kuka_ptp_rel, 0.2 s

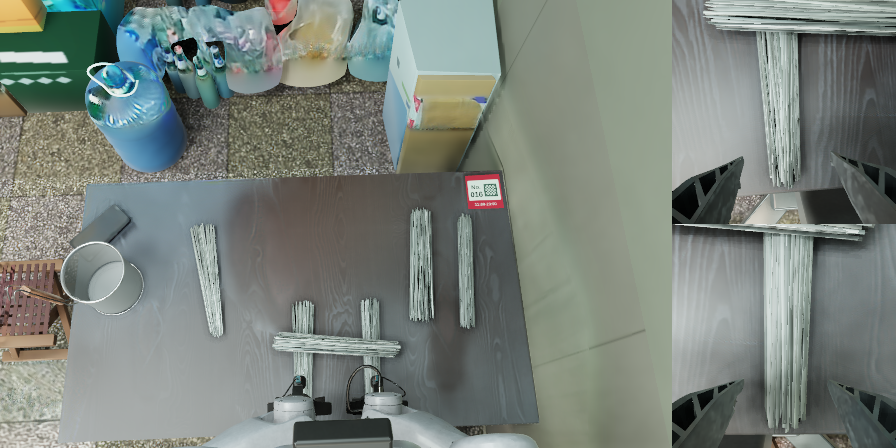R joints -98 -65 30 -82 71 17 -49, 147 -90 54, 17 -1 -98, -2 -100 0, 58. L joints 97 -58 -26 -97 -74 18 58, 148 84 106, 22 0 -98, -2 -100 0, 60. Camera 65 9 1571, 34 -1 -94, -4 -100 0

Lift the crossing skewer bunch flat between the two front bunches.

R: PTP_REL {A1 -0.16, A2 0.29, A3 0.09, A4 -0.65, A5 0.11, A6 0.12, A7 -0.31}
R: GRIP(58.5)
L: PTP_REL {A1 0.13, A2 0.35, A3 -0.16, A4 -0.93, A5 -0.24, A6 0.23, A7 0.56}
L: GRIP(61.0)
